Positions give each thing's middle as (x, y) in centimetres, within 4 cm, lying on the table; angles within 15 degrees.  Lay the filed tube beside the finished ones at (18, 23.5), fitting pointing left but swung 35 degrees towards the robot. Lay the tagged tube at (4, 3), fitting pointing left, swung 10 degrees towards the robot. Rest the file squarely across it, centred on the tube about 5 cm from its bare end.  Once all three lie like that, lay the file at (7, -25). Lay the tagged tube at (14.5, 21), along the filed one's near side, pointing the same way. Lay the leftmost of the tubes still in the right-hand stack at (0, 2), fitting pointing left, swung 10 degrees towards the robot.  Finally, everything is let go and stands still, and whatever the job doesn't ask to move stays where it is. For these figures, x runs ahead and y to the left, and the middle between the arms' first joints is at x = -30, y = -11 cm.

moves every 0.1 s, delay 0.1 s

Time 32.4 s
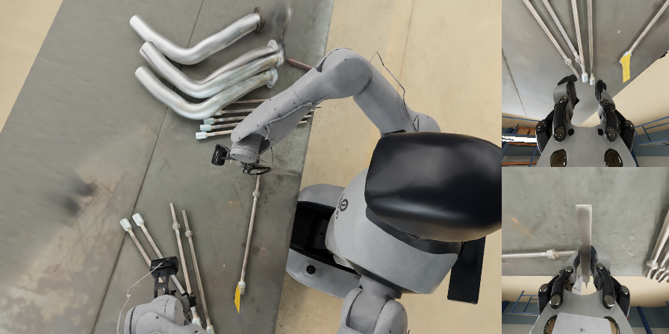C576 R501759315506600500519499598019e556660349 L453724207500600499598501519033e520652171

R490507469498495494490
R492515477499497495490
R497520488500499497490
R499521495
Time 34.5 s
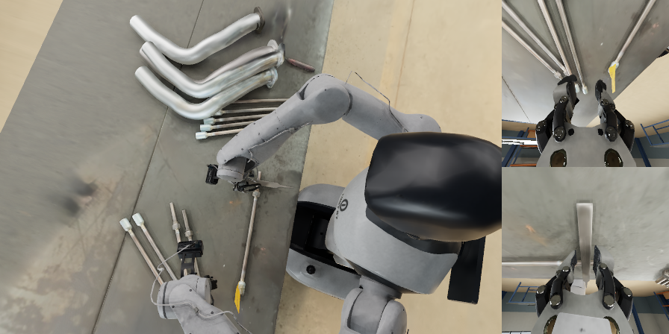C576 R498768305513599499514499599031e548667339 L467733219499600499600501508033e522650169

R500481500 L547526535500511499500
R501467500 L546526534500510499500
R504458499 L546526533500510499500
R504464498 L540523529500510500500
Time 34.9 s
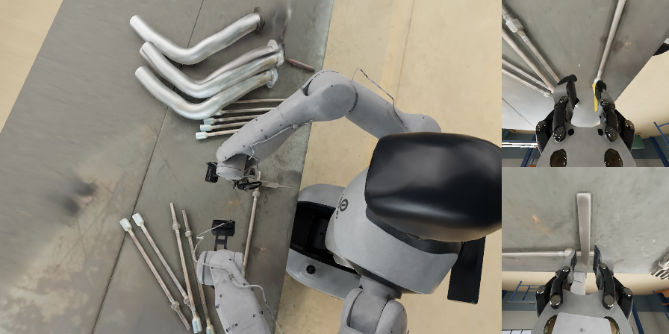C576 R499757305514599499515499599031e550662339 L487745235499600500600501492033e520650172

R505475498 L535520524499509500500e488507514
R505489498 L525514517499506499500e490507510
R501496499 L518510512500504499500
L508504506
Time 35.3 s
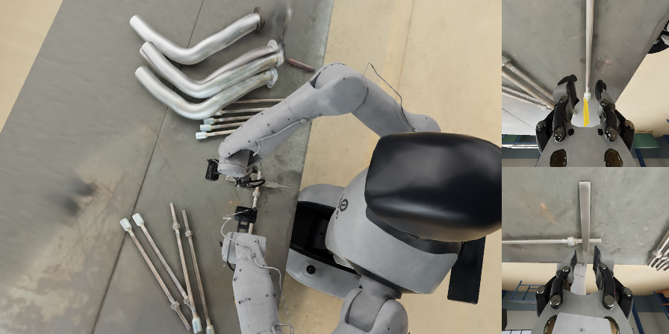C576 R501751305514599499514499599031e553657340 L497751243499600499599501484033e517651177

L504501502
hold
hold
R498514500499500500507
R496526500499501500507
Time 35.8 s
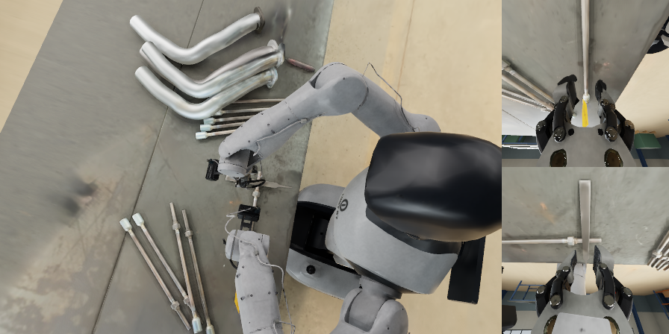C576 R500752304513599499514500599034e552658340 L498751243499600499599501483033e517651178

R498530501
R500518500
R501515500
R500515500
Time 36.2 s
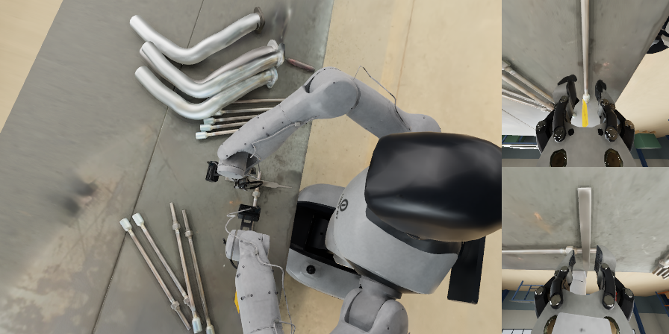C576 R499761305513599498516500599038e550663340 L498751243499600499599501483033e517651178

R501516500
R500513500
R500510500
R500508500
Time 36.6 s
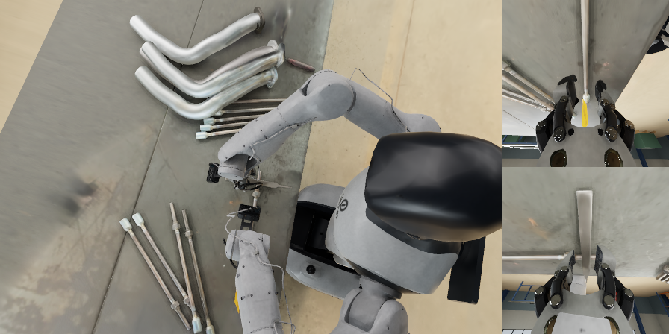C576 R499766305514599498516500599038e549666340 L498751243499600499599501483033e517651178

R500508500
R500508500
R500508500
R500507501
